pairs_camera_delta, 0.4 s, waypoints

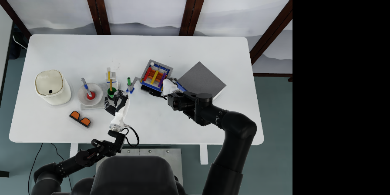R 157 -26 1143, 52 25 82, -78 -24 57, 22, tips -55 127 176, -62 173 194, -61 125 142, -81 131 131, -100 135 121. L -149 -12 1074, -50 -50 71, 83 -52 22, 58, tips 43 99 194, 50 182 206, 49 121 147, 71 121 140, 92 120 134. Camera 1165, 1 -36 -93

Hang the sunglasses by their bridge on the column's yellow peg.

R: position x=+0 y=+0 z=+0 rotation rx=+0.0 ry=+0.0 rz=+0.0 grip=+4 thumb thumb_x=+0 thumb_y=+1 thumb_z=+0 index index_x=+0 index_y=+0 index_z=+0 middle middle_x=+0 middle_y=+0 middle_z=+0 | L: position x=-103 y=+81 z=+64 rotation rx=-11.0 ry=+5.5 rz=-20.4 grip=+7 thumb thumb_x=+0 thumb_y=+0 thumb_z=+0 index index_x=+0 index_y=-1 index_z=+0
